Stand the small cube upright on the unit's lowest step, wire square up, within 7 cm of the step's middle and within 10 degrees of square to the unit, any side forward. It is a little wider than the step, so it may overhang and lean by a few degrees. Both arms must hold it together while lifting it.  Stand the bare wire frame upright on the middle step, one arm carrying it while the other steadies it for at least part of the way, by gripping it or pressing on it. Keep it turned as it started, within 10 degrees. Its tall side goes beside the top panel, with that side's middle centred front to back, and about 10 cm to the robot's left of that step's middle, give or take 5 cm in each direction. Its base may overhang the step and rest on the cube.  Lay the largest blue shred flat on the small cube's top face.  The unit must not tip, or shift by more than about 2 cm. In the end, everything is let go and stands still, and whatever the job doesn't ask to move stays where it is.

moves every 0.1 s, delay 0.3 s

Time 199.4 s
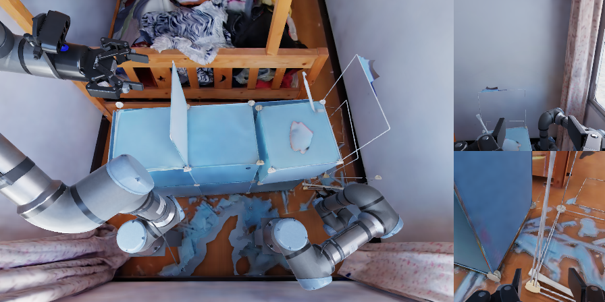C568 R661898341471559576593500536056 L456604341598518497497500400075

R485527533
R488522527
R491517522
R494512515500500500460
R497507509500500500460
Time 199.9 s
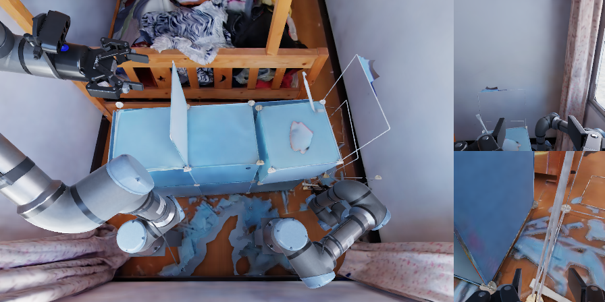C568 R656906351470559575593500537056 L456604341598518497497500400075

R498504505500500500460
R499502502
R500501501500500500460
R500500500499500500470
R500500500499500500484
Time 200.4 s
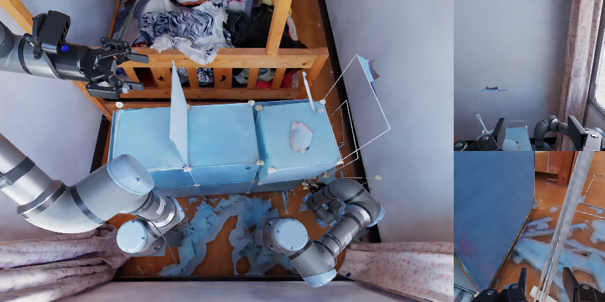C568 R654909355470558575593500537037 L456604341598518497497500400075

R500500500499500500485
R501500500500500500490
R501500500500500500490
R501500500500500500490
hold
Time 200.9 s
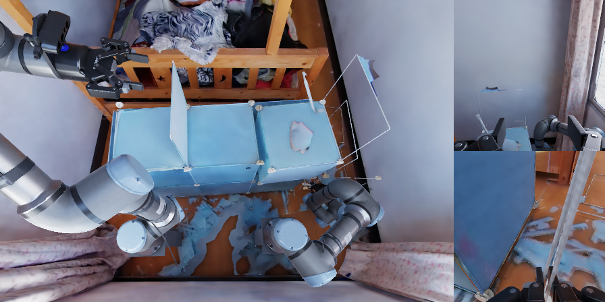C568 R654910356470559575593500537010 L456604341598518497497500400075

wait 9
R500495501500498500490
R500489501500497499490
R500477500501493499490
R500466501501490498490
R500456501502489497490
R500450502502488497491
R499438502502490498491
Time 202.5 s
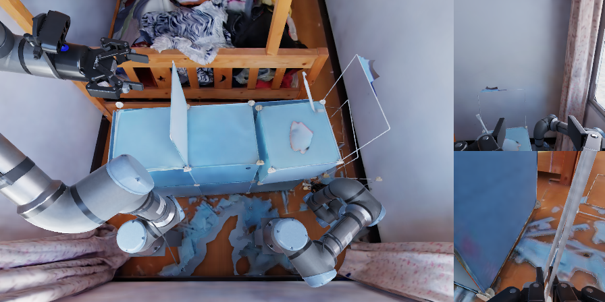C568 R653908355468559574592500539010 L456604341598518497497500400075

R498427502502492498492
R498416502501494499492
R497407502501496499492
R497402502501497499492
R496399502501497499492
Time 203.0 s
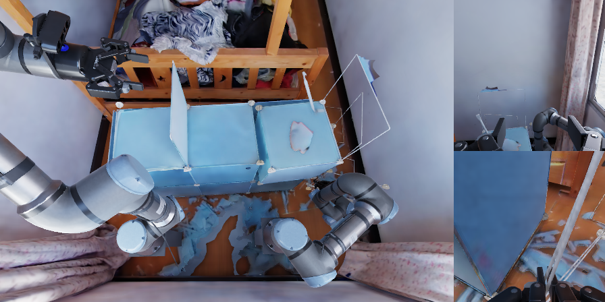C568 R653892355462559571587497549008 L456604341598518497497500400075

R495397503501497499492
R495397503501497499492
R495403502
R495409502
R496422502501498500492
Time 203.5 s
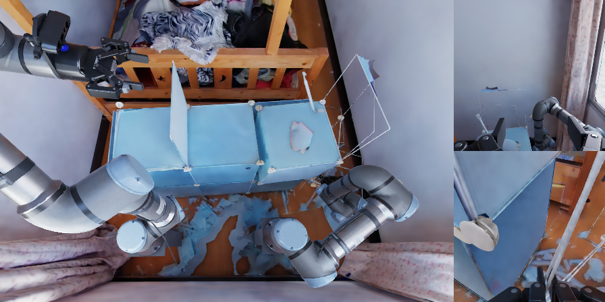C568 R653864356460559570585496552008 L456604341598518497497500400075

R496432502
R497448502
R498461502
R498475501
R499484501
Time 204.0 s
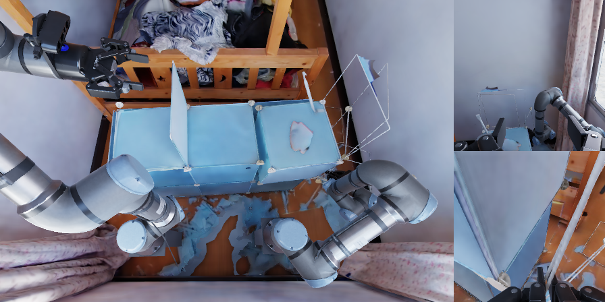C568 R652838356459559569584496554008 L456604341598518497497500400075

R499491501
R499494502
R499496502
R500497502
R500497502
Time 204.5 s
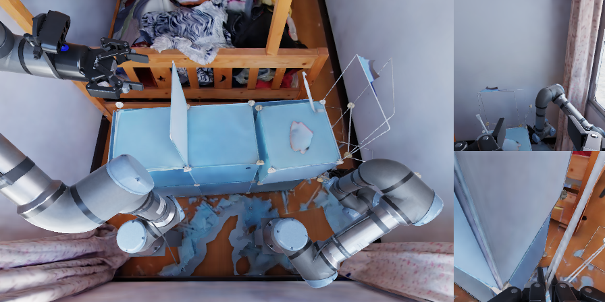C568 R651831356458559569584496554008 L456604341598518497497500400075

R500497502
R500491501
R500485501
R499468501
R499454501
R499430501
R499411501501499499492
R498392500
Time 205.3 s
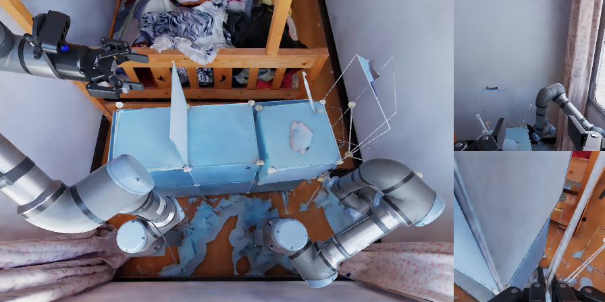C568 R651828356458559569584496554008 L456604341598518497497500400075

R498380500
R497372499
R497368499
R496366499
R496365498
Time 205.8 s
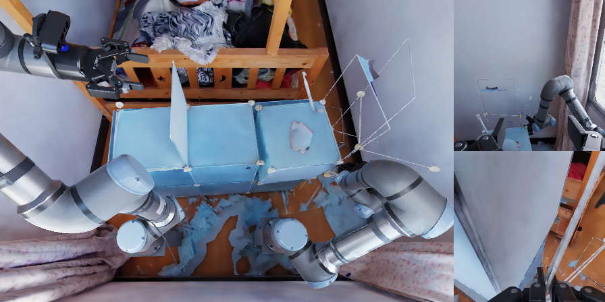C568 R652801356458559569584495554008 L456604341598518497497500400075

R496364498
R496363499
R496363499501499499492
R497363499
R497363499
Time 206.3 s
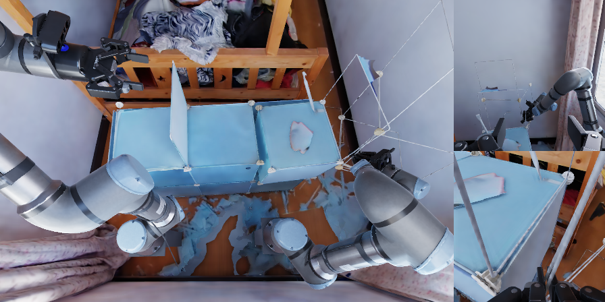C568 R651761356458559569584495555008 L456604341598518497497500400075

R497363499
R496363499
R496363498502500500492
R496362498
R496362498
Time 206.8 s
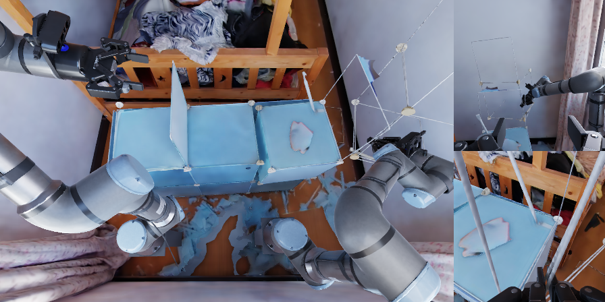C568 R651720356458559569583494555008 L456604341598518497497500400075

R497362498
R497363498
R496363498501499499492
R496363498
R497366499
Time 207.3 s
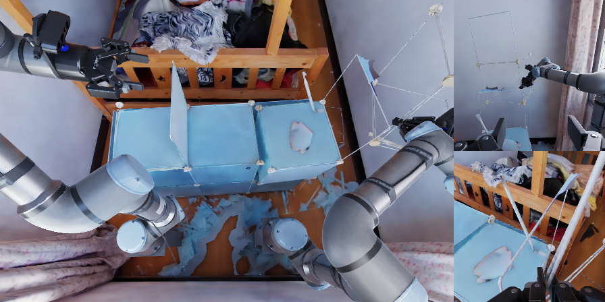C568 R651679356458558570583494555008 L456604341598518497497500400075

R497367499
R490375500
R484383500
R468397502501500500492
R454409504502500500492
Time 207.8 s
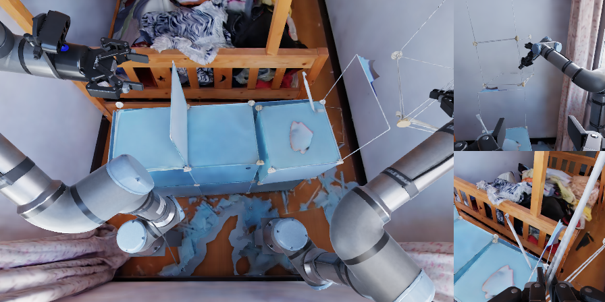C568 R650638356458558570583493556008 L456604341598518497497500400075

R432421506502499501492
R414429509
R399435511502499502492
R389436511503499501492
R383440510503498501492
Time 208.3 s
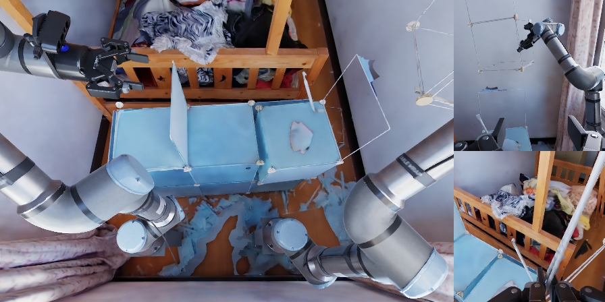C568 R640607357458557571583493556008 L456604341598518497497500400075

R380444509503498502492
R376450506503498502492
R373456503503497502492
R371465498503497501492
R369472494504496501492
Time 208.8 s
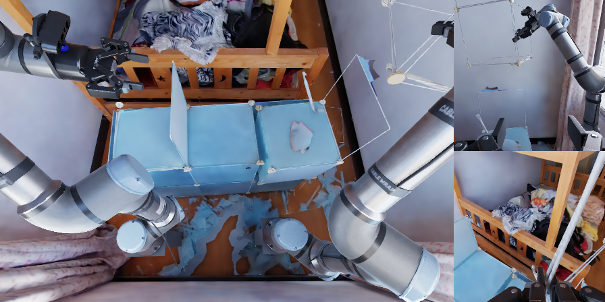C568 R607589361456555571582493557008 L456604341598518497497500400075

R369482489504496501492
R368489486504495501492
R369499482503495501492
R370507480503495501492
R372517479503495501492
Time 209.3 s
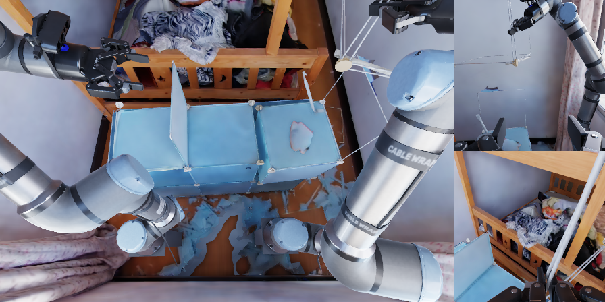C568 R567579360453553570580491560008 L456604341598518497497500400075

R373526478503494501492
R373537477503494502492
R373546475502494502492
R376555474502494502492
R380561473502494501492
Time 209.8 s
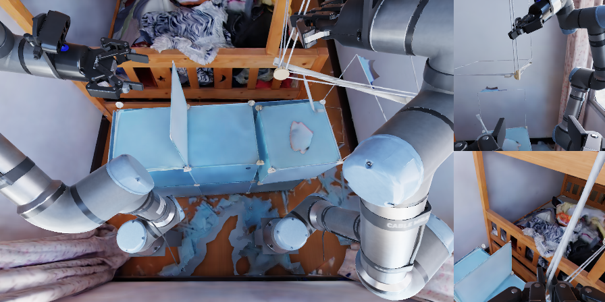C568 R529583355450552569576490564008 L456604341598518497497500400075

R386570473501494501492
R392577474501494500492
R405589477501495500492
R416600480500495500492
R436612485500496500492
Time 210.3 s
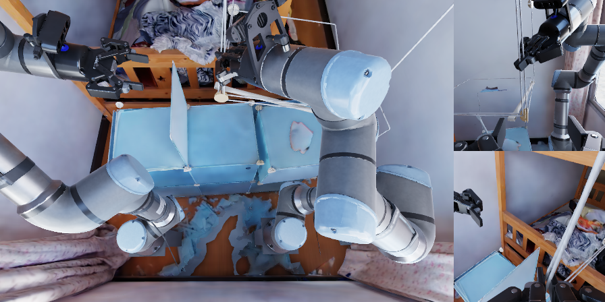C568 R492600348445551566572490568008 L456604341598518497497500400075

R452621489
R470623493
R482623496
R491614498
R496604499
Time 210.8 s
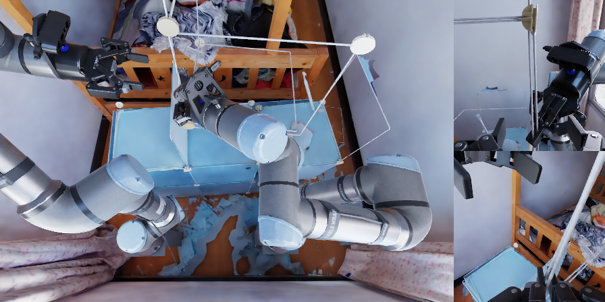C568 R468630342442551563569490572008 L456604341598518497497500400075

R498588500
R499574500
R500555500
R500540500
R500525500
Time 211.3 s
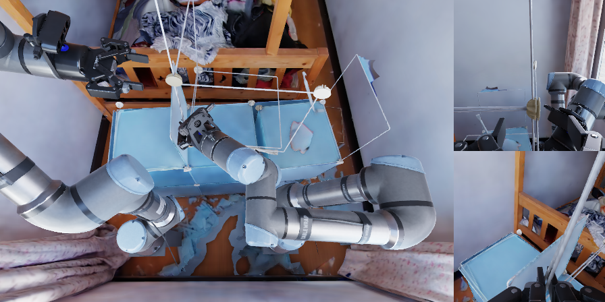C568 R465664342441551563568490572008 L456604341598518497497500400075

R500515500
R500508500
R500504500
hold
hold
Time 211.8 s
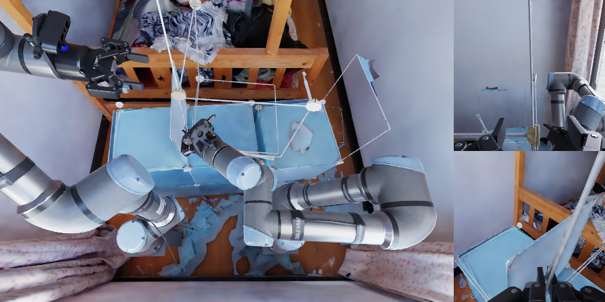C568 R465675342441551563568490572008 L456604341598518497497500400075

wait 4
L504502500
L509503500
L521506500
L532509500
L539510500
L543511499
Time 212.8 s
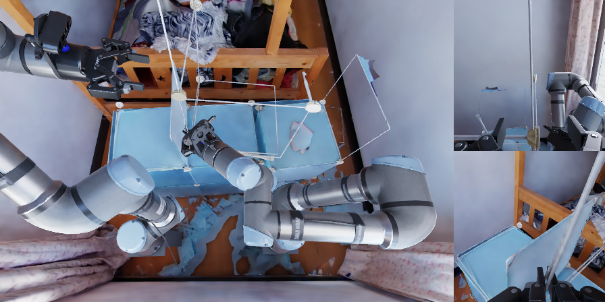C568 R465676342441551563568490572008 L456604341598518497497500400075

L543510499
L542509499
L534507499
L528505499
L518503499500499500460
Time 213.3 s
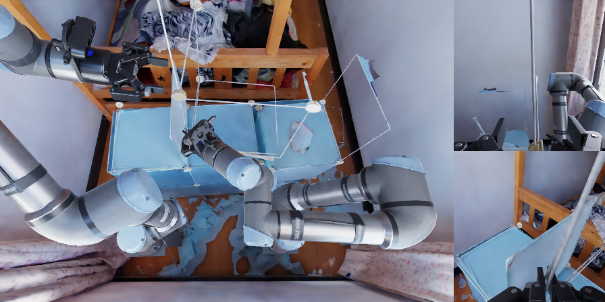C568 R465676342441551563568490572008 L468607341598518497497500400075

L511502500500499500460
L506501500500500500460
L503501500
L501500500500500500460
L500500500500500499460
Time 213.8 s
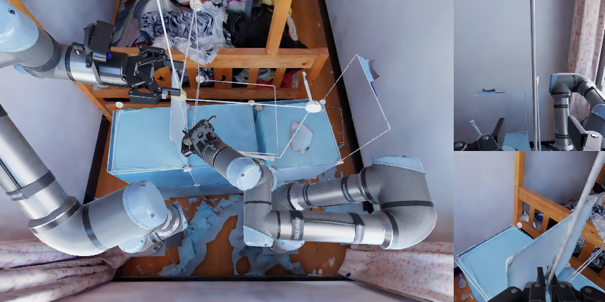C568 R465676342441551563568490572008 L475608341598518498498500400071

L500500501500500499461
L500500501500500499465
L500500501500500500469
L500501501500500500479
L500501501500500500493
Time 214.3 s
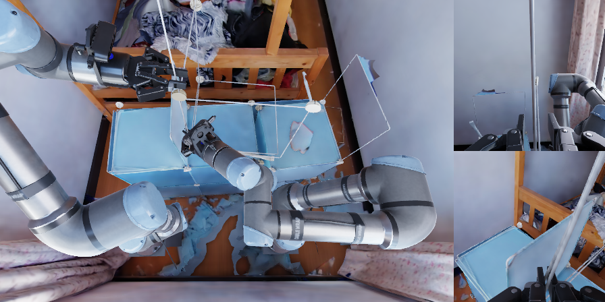C568 R465676342441551563568490572008 L476608341598518498498500400026

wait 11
R500502500 L499503501
R500505500 L499505501
R500512501 L499513501
R500519501501499500492 L499520501500499500496
R500530502 L498531500501498500496
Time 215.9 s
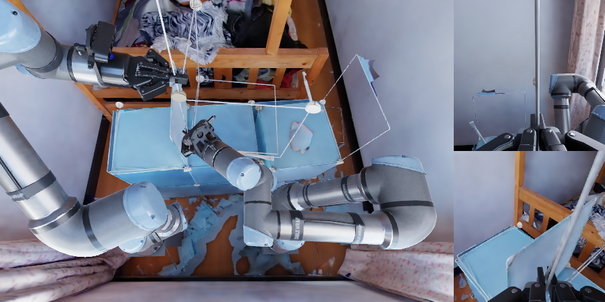C568 R464676342441551563568490572008 L476608341598518498498500400004

R500539502501498500492 L498540500
R500549502501498499492 L497550501501497499496
R500557502501498499492 L497558501501497499496
R500560502 L497561501
R500561502501498499492 L498561500
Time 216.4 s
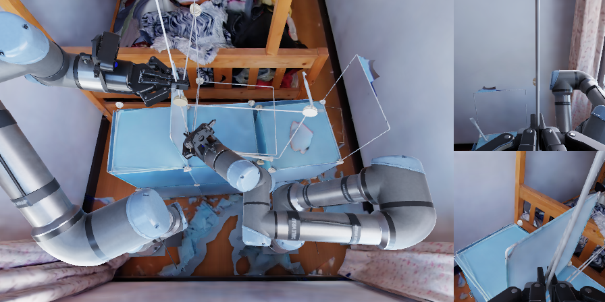C568 R464682342441550563568489573008 L476614341598518499498500400004

R500559502 L498560500501499499496
R500557501 L499558500
R500555501 L499556500
R500554500 L500554500
R501550500 L500550500
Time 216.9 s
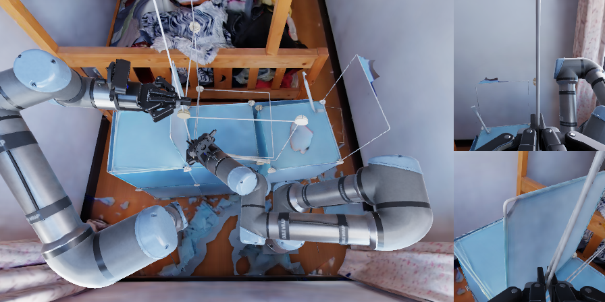C568 R464699343440550562566488574008 L475631341599517501501501400004

R501546500 L500546500
R501539500 L500539500
R501533500 L499533500
R501525500 L499525500
R501518500 L499519500
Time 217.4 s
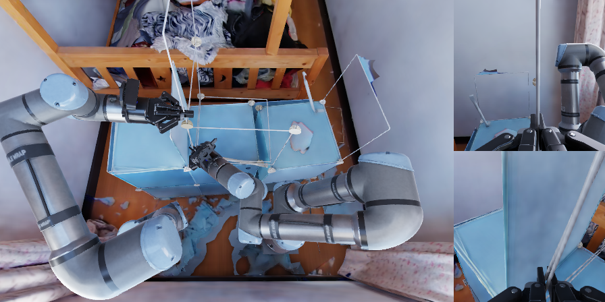C568 R464716343440550562566487574008 L475648341599516501501502400004

R500512500 L500512500
R500507500 L500508500
R500504500 L500504500
R500502500 L500503500
hold
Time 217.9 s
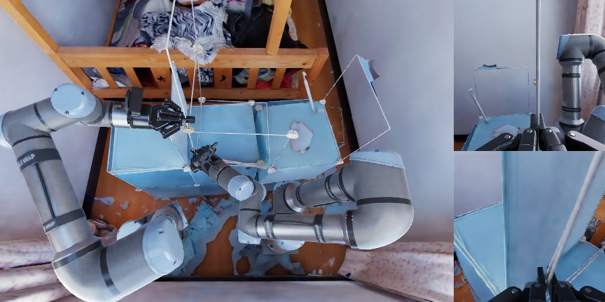C568 R464723343440550562566487574008 L475655341599516501501502400004

hold
R500502500
R500503500 L500503500
R500503500 L500504500
R500503500 L500503500
R500504499 L500504500
R500504499 L500504500
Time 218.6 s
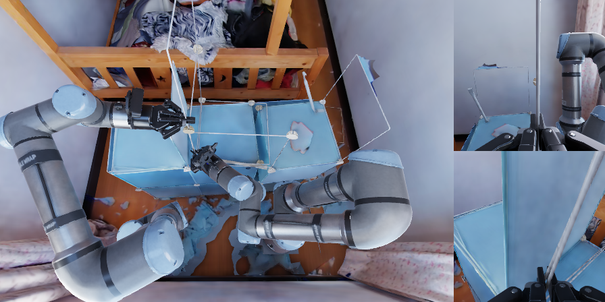C568 R464724343440550562566487574008 L475656341599516502501502400004

R500504499 L500504500
R500500500 L500500500
R500500500 L500500500
hold
hold
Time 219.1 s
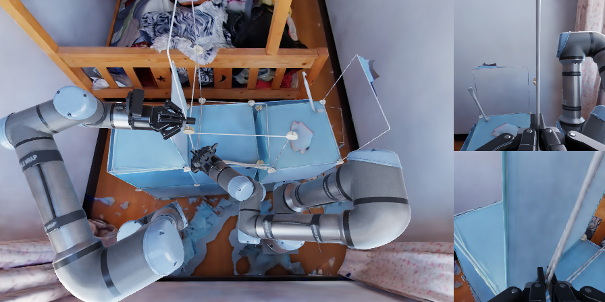C568 R464725343440550562566488574008 L475657341599516501501502400004

R499502500 L498502500
R498504500 L496503500500500499496
R498504500500500499492 L495504500
R498506500 L494505500
R498506500500500498492 L494506501500500498496
R498507500 L493506501
R498506500 L494506501
R498506500500500498493 L494505501499500498496
R498505500 L495505501
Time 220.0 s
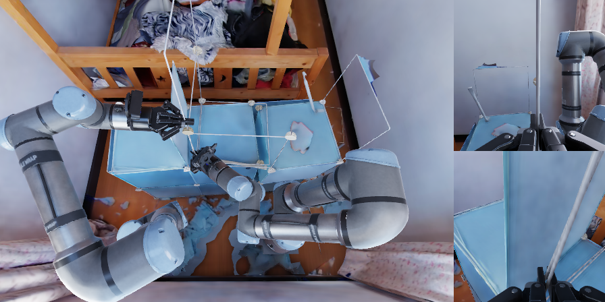C568 R464726343440550562566487574008 L474658340599516501501502400004

R498505500 L495504501
R498505500500500498493 L495504501
R498505499 L496505500500500498496
R500500500500500500493 L500500500500500500496
L500500500
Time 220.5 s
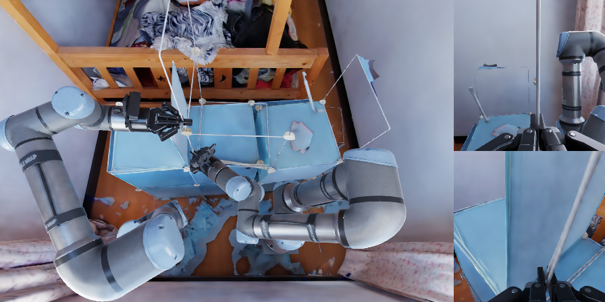C568 R463727343441551562566486574007 L472659341599514502501502400004

L500498500
hold
R500500500500500500534 L500499501500500500540
R500501500500500500534 L500499501500500500540
R500501500500500500534 L500500501500500500540
